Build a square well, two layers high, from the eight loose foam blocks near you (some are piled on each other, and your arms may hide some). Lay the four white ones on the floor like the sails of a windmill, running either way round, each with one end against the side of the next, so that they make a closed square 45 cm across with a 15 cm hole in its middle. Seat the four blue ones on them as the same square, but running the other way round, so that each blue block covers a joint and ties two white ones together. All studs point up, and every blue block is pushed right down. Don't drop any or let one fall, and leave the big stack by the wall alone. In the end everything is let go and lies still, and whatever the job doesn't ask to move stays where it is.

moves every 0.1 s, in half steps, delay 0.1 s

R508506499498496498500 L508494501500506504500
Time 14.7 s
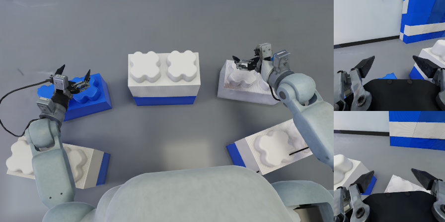C576 R579711366472560575593499536102e640662228 L415712348517529594598502482102e431699191

R514512497495492493500 L516490502501510508500
R535524496490484485500e537420532 L532480503502520516500
R545532493486476480500e542400545 L548472503502530522500
R565544493481472474500 L556464504501536528500
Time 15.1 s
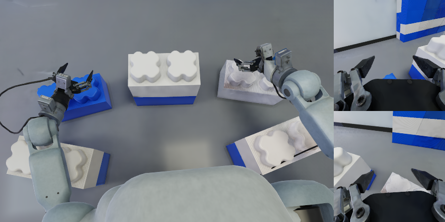C576 R583714365469566569589495545102e644655231 L420710348524531592595509471102e426697192

R567552491479468474500 L562464504503540530500
R571548495479468474500e503468547 L566464507503542530500
R575544496479470474500e499480550 L566466507503542530500
R573544496479470474500 L566468505503542530500
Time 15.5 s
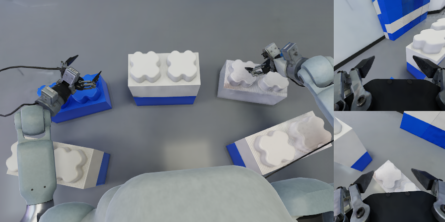C576 R593723362468579552576489564102e647644239 L431704348540536584582526449102e413691196

R571544497479470474500 L566470505503542530500
R565544497479468474500 L566474505503542530500
R565542497481468474500 L566478507503540530500
R567542497480468476500 L566484507503540530500
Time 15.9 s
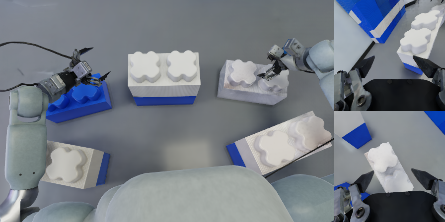C576 R607733359475592531555487582102e644646249 L445698349555545570556543429102e400683207

R565544495478468476500 L566486507503542530500
R565544495478470476500 L564490507503542530500
R561542494480472476500 L563492509503540530500
R553536495484476480500 L564494507501540530500
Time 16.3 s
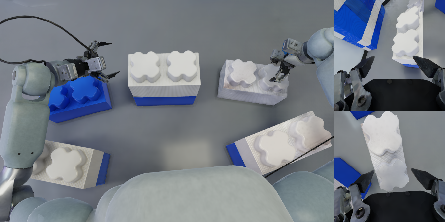C576 R622743357489599511528493596102e639648262 L459696349562559551517553417102e394677226

R541528496486480482500 L566494507503540530500
R530520497489486489500 L565498509503542530500
R518514498493492493500e492488521 L568500507503542528500e506452599
R512506497e499484512 L565502509503540528500e508444599
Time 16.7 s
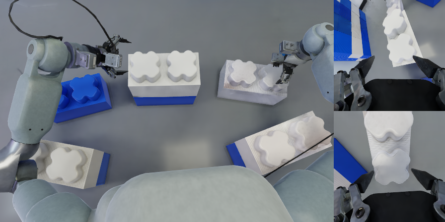C576 R629748357498600501515499599102e634650269 L471696349561571535485554417102e396673243

R506500501 L560508506503540532500
R504498502 L564510507501542532500
L566510507501542530500e540448597
L561514510503540530500e539438591
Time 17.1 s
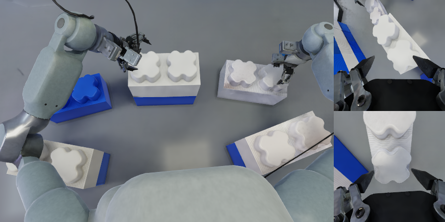C576 R630749356500600500514500599102e634648270 L486698350551584517446547430102e403664265

L557518508503540532500
L562522506501540532500
Re504486502 L562524506501540530500e558422580
Re506484503 L554528508503540532500
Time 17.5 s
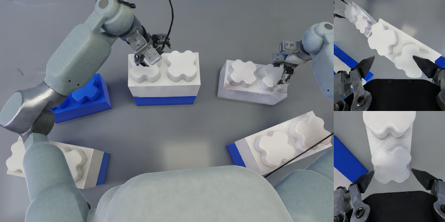C576 R630749356500600500514500599102e634648271 L499702351535593506420533451102e414652282

R506500499 L553528510503540532500
L555528508503540532500e590426564
L551528509503538530500e595426554
L539524510503532526500
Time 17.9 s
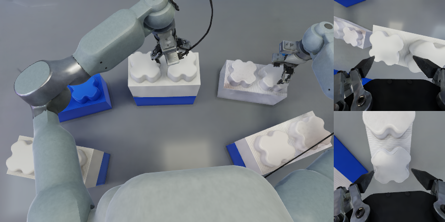C576 R630749356500600500514500599102e634646271 L512708351515599500404515478102e429638295

L531522509502524522500
L521516508500516516500e558462518
Re504486500 L515512508501510512500e541458514
Re504486500 L499504510503504508500
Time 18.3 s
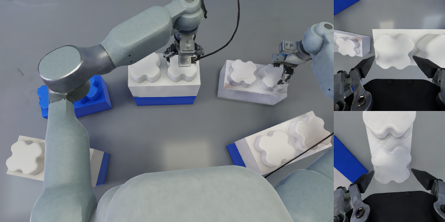C576 R630749356500600500514500599102e635646271 L519712352502600499400502495102e444631301

L496502504
hold
hold
hold
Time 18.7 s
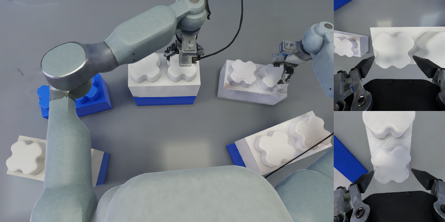C576 R630749357500600500514500599102e635645272 L519712352499600500400499496102e446628301

hold
hold
hold
hold
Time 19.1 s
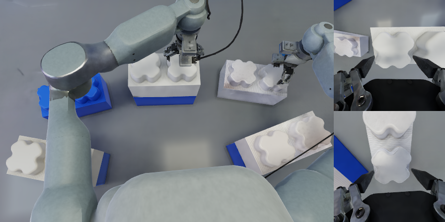C576 R630749356500600500514500599102e635645272 L519712352499600500400499496102e446628301

hold
L502506500
L502514498498500498500
L502518498e504478502
L500520498e506468505
L491516505
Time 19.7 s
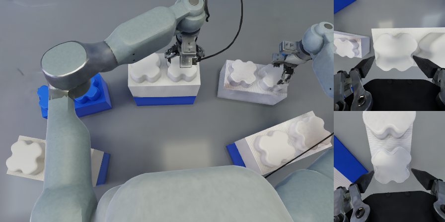C576 R630749356500600500514500599102e635645272 L520715352501600499400501496102e446627301

L498518502
L500518500e510480503
L500520498e510476503
L494516503
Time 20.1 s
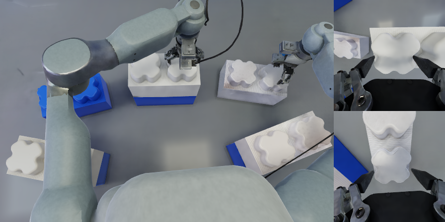C576 R630749356500600500514500599102e635645272 L520718352501600499400501496102e447624302

L498516502
L500518500
L500520498
L500520498e510494501
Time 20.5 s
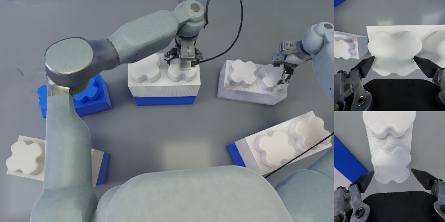C576 R630749356500600500514500599102e635645272 L519721352500600500400500496102e448623302

L502520498e510492501
L498510502
L498504504
hold
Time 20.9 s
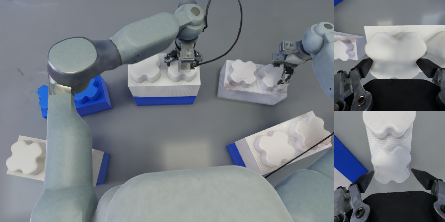C576 R630749356500600500514500599102e635645272 L519724352500600499400500496102e449622302

hold
hold
hold
L500502500500500500460
L500502500500500500460
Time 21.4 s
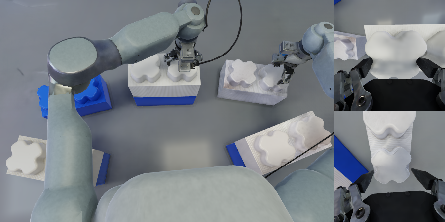C576 R630749356500600500514500599102e635645272 L519724352500600500400500496097e449622302

L500502500500500500468
L500502500500500500469
L500500500500500500469
hold
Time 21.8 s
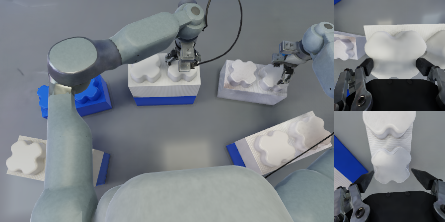C576 R630749356500600500514500599102e635645272 L519724352500600500400500496092e449622302

L500484500
L500468500
L500450500
L502438504
L502428504e496448498
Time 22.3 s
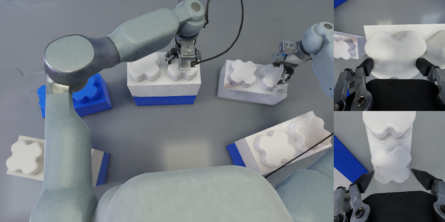C576 R630749356500600500514500599102e635645272 L519718352500600499400500495091e448619302

L502422504e498442498
L497432490
L495446471
L496460427
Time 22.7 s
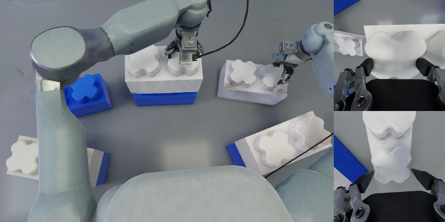C576 R630749356500600500514500599102e635645272 L519707351500600499400500495091e447611302

L497468393e452446481
L494484367e450448479
L488494360500506502490
L485512358
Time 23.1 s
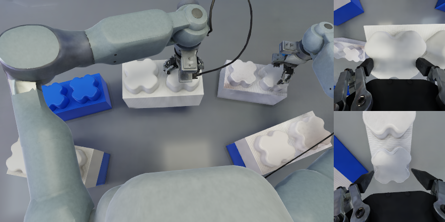C576 R630749356500600500514500599102e635645272 L518701334501600500400501494091e438602298

L489524358
L486548368
L483564376500502500490
L480586385498498502490
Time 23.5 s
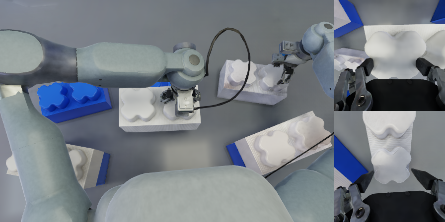C576 R630749356500600500514500599102e635645272 L515709305501600501400501494091e431602296

L479596393
L480606405498498502490
L479610409498496500490
L479610413496496502490e498604502
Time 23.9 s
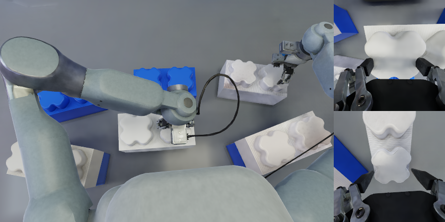C576 R630749356500600500514500599102e635645272 L512729287501600501400501491091e431613298

L479606415496496502490e496614496
L486590422496496500490
L485574434
L490548457498498502490
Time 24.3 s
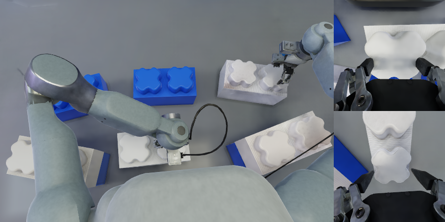C576 R630749356500600500514500599102e635645272 L509747274500600501401500488091e432630298

L491532469e488552485
L497514488e483538486
L501504492
L504496500
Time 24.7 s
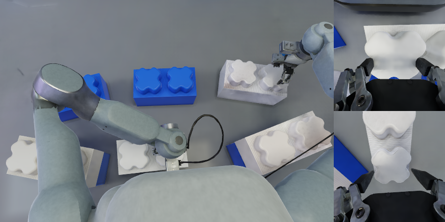C576 R630749356500600500514500599102e635645272 L507755267500600500401500488091e431639296

hold
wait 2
R500506498 L500502502
R502512496 L500506502
R502518496 L500510500
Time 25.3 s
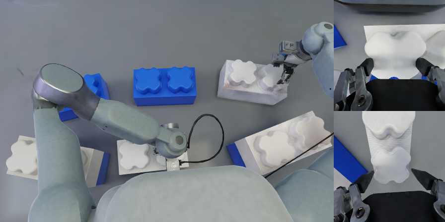C576 R630749357500600500514500599102e635645272 L507755268500600500401500488091e431640296

R502520496 L500512500e485526486
R498522498 L500512500e482530484
R498522498 L500512498
R498520498 L500510500
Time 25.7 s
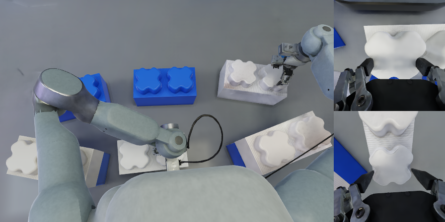C576 R631753356500600500515500599102e634646272 L507757267500600500401500488091e430644294

R498520498 L500510502
R496520498 L498510500e489520489
R496522496 L498512500e487522487
R498520498 L500512498
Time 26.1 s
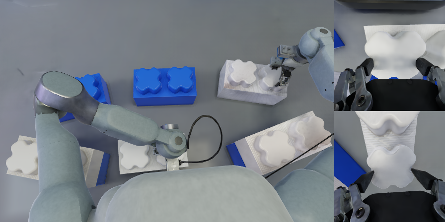C576 R631756356500600500515500599102e633647273 L507759268500600500401500488091e429646293

R498520498e495498506 L502510502
R498520498e495498506 L500510502
R500520498 L500510500
R498512500 L500506500e493512491
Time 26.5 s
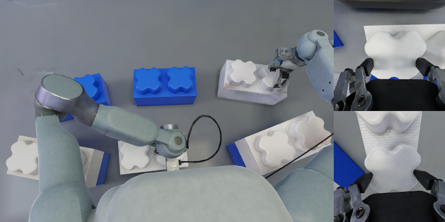C576 R631760356500600500515500599102e632648274 L507760268500600500401500487091e428648292

R498506500 Le493510493
hold
hold
hold
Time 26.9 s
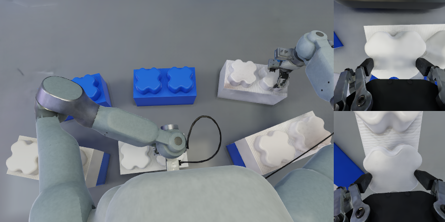C576 R631761356500600500515500599102e632648274 L508761268500600500401500488091e428650291

hold
R498504498500498500460 L500500500500500500514
R500504498500498500460 L500500500500500500511
R500502498500500500466 L500500500500500500509
R500502498500500500471
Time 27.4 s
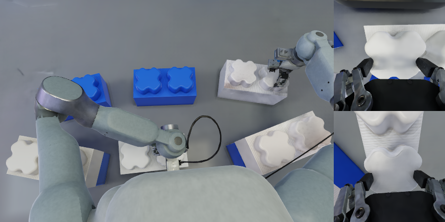C576 R631761356500600500514500599091e632648274 L508761268500600500401500488099e428650291

R500502498500500500471 L498484500
R500500498500500500471 L500470500
R496484498500498500490 L502452500
R494468495 L502442500e485474505
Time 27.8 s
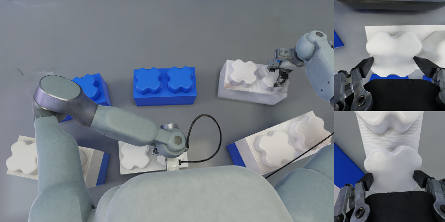C576 R631761356500600500514500599091e632648274 L507759268499600500401499487101e427649291

R468444483500480500490 L501436506
R442426474502464500490 L501436508
R416420461502452502490 L491458543500502498500
R406418454502444502490 L480482572e472450501
